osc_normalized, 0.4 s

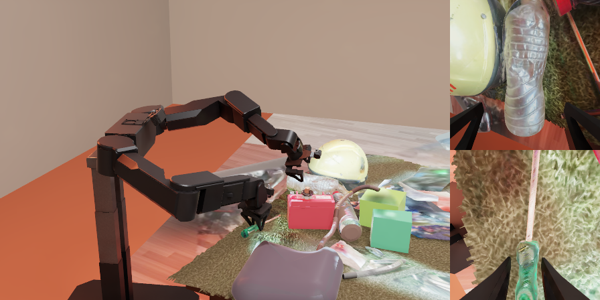R 588 -158 14, 10 18 -98, 85 -52 -1, 35. L 752 136 112, 41 38 -83, -26 -83 -50, 95. Base. Camera 675 -1691 853, -12 93 -34, 99 13 0

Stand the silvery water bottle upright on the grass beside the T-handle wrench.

[0.006, -0.012, 0.108, -0.014, 0.024, -0.010, 0.28, 0.000, -0.007, 0.000, 0.000, 0.000, 0.000, -0.92, 0.000, 0.000, 0.000]
